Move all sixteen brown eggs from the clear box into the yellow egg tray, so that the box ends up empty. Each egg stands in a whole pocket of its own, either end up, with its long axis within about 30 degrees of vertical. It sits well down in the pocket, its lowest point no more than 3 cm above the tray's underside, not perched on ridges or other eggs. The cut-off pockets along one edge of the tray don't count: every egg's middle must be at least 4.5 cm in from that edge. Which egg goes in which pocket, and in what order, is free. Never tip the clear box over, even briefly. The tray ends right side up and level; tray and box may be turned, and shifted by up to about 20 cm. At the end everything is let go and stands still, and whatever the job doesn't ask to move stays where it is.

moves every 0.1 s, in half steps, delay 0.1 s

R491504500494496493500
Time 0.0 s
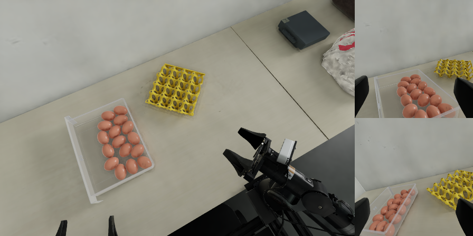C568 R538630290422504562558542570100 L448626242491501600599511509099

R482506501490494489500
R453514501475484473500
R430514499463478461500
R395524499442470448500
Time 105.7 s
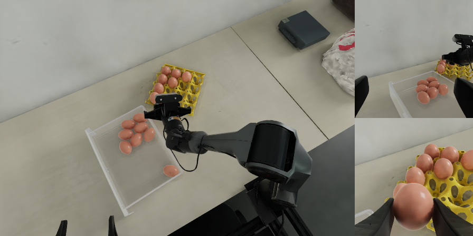C568 R487660340477548585597514518042 L448626242491502600599511509099

R532496552512520479500
R520498529506510492500
R509494515503504497500
R503490508
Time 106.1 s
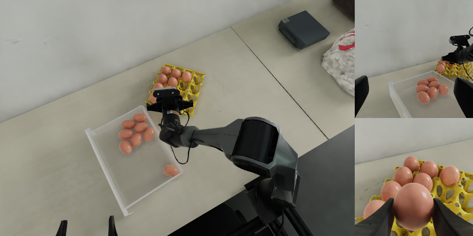C568 R491661347492544589600500509042 L448626242491502600599511509099

R499490506
R499490506
R499490506
R502490505
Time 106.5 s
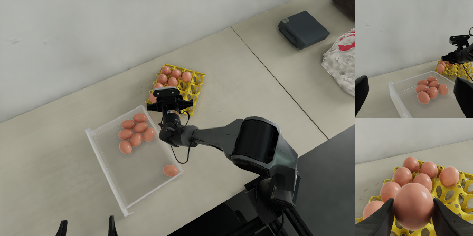C568 R491661347492544589600500509042 L448626242491502600599511509099

R501494503
R501494503
R499496502
hold
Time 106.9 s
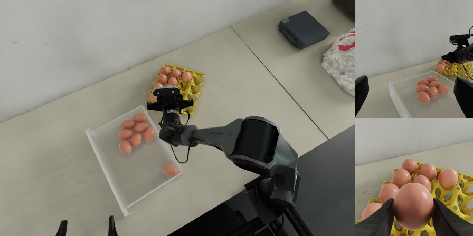C568 R492660348492543590600499509042 L448626242491502600599511509099

hold
R497504512
R496508523
R495526546
R493544565500500500500
R490560551
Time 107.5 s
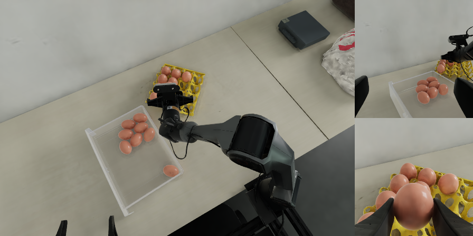C568 R492662353494542591600499508042 L448626242491502600599511509099

R492568532
R491558509
R491544500
R492524499
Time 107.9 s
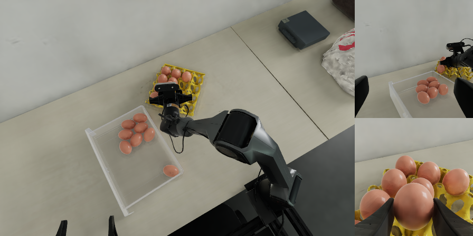C568 R492671359494542591600497507042 L448626242491502600599511509099

R493512497
R495508498
R495506498
R495506498
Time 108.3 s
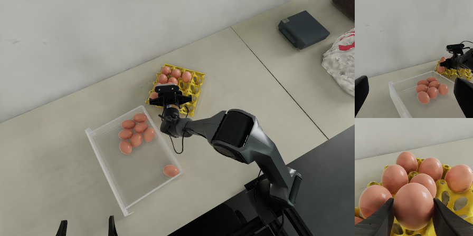C568 R491673359494542591600498508042 L448626242491502600599511509099

R495506498
R495506498
R496506498
R498504499
hold
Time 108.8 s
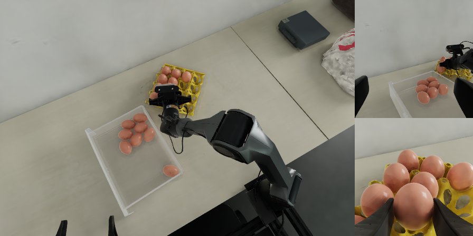C568 R491673359493543590600499508042 L448626242491502600599511509099

hold
hold
R500500500500500500514
R501500498500500500506
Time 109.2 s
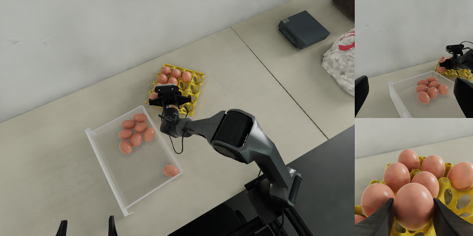C568 R491673359493543590600499508045 L448626242491502600599511509099

hold
hold
hold
hold
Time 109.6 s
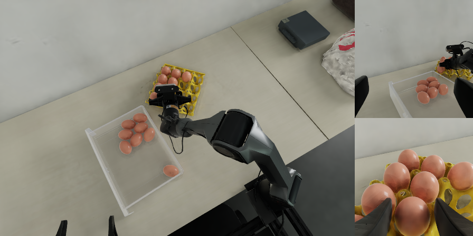C568 R491673359493543590600499508048 L448626242491502600599511509099

hold
R500484500502500501500
R500470500503500503500
R488448479503484503500
R478430457503470503500
R459446426494432489500
R441466403487400476500
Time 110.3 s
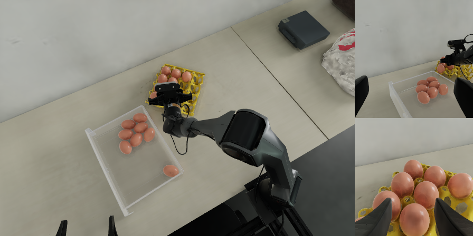C568 R490666356483542589598500518048 L448626242491502600599511509099

R436490394482382457500
R445500398483382444500
R457504406495386434500
R466504419503396431500
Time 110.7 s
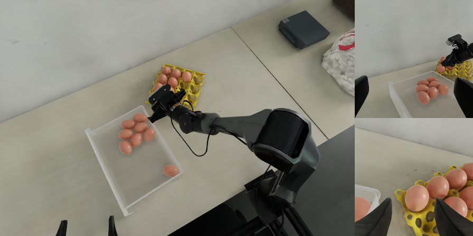C568 R479663339445559559566488574048 L448626242491502600599511509099

R478498442507422450500
R477496444511420450500
R470494436514410445500
R468498431524406427500
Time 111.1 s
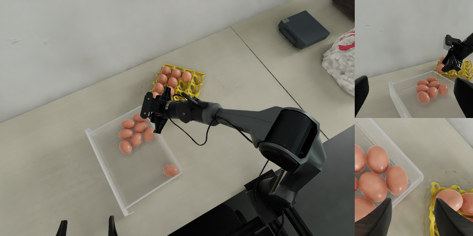C568 R475663328443576531515472595048 L448626242491502600599511509099

R475508429536406415500
R475514423550416408500
R475512423560426406500
R472510421561440422500
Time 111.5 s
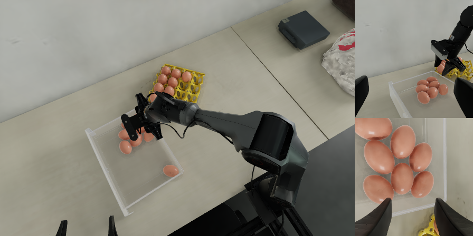C568 R469663317467591524450461578048 L448626242491502600599511509099

R470508421557452438500
R475506438537468462500
R481504454521482479500
R492500479508494493500
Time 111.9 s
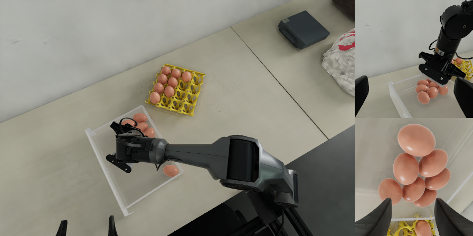C568 R463664304486589544419465547048 L448626242491502600599511509099

R499500493
hold
hold
hold
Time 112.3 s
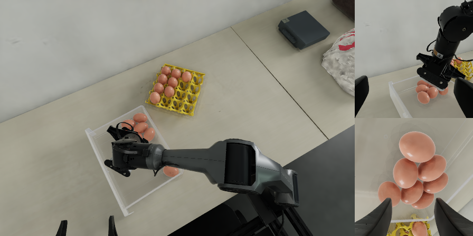C568 R462664303486588546418464544048 L448626242491502600599511509099

hold
hold
hold
hold
hold
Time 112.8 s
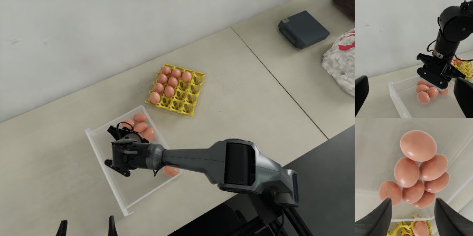C568 R462664303487588546418465545048 L448626242491502600599511509099

R498514505
R496530509498500499500
R493558516495502502500
R489578524491504505500
R493582521493504506500
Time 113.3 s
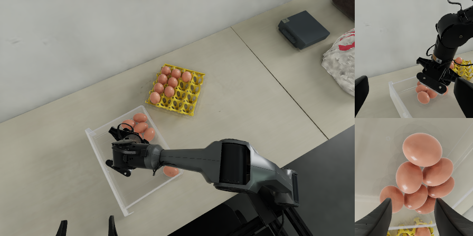C568 R462669304488589545418466546048 L448626242491502600599511509099

R497578512496502505500
R499556502
R497536501
R498520504
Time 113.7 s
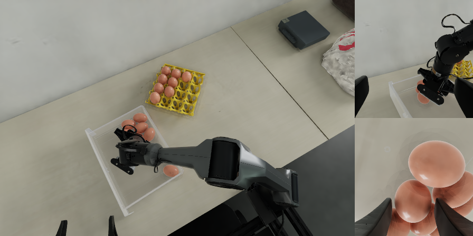C568 R462681306488590543419466548048 L448626242491502600599511509099

R498510504
R499506502
R499504502
R501504503
R499504502
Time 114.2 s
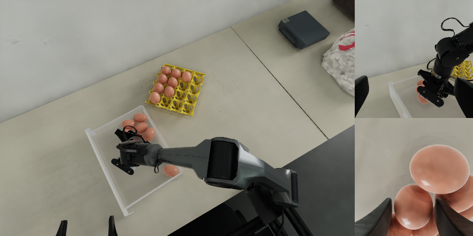C568 R462682306488589543419466548048 L448626242491502600599511509099

R501504503
hold
hold
hold
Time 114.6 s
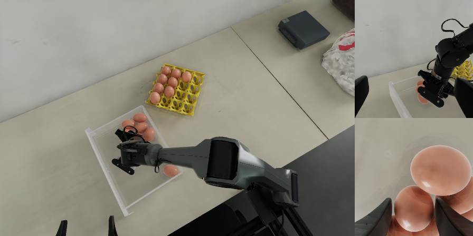C568 R462683306487589543419465548048 L448626242491502600599511509099

hold
hold
R500500500500500500488
R500500500500500500488
R500500500500500500494
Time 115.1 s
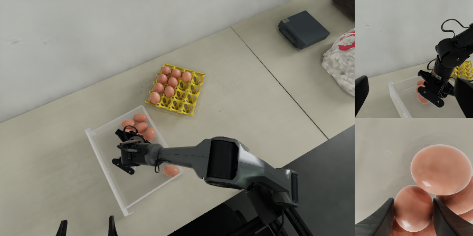C568 R462683306487589543419465548043 L448626242491502600599511509099

R500500500500500500494
R500500500500500500494
R500484500499500502504
R500470500500500504500
R512436512492510523500
R524404524484520541500
R538406541467542568500
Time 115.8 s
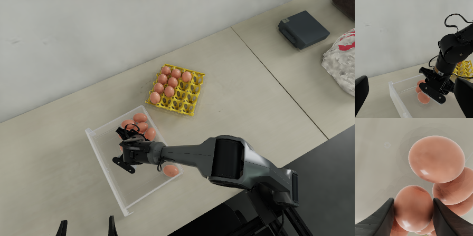C568 R463678307483589542422462550042 L448626242491502600599511509099

R545422551455560590500
R548444554449572602500
R546454554452580606500
R543456555456582607500
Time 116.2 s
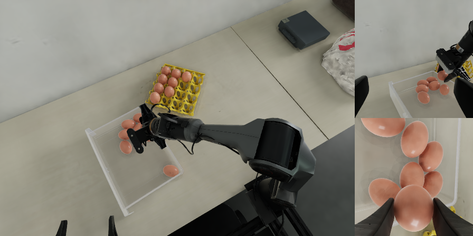C568 R473668316455583532466451580042 L448626242491502600599511509099

R544454559457584610500
R549454566463582611500
R555452573467584612500
R564456582481578595500
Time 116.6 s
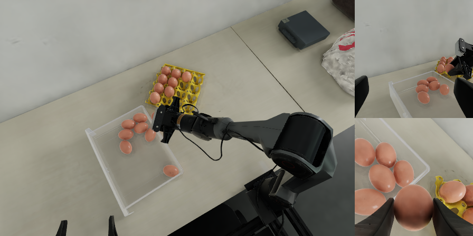C568 R482665324432559544533471590042 L448626242491502600599511509099

R572464588491572579500
R560484571496552547500
R545498551498532523500
R523500528500516509500
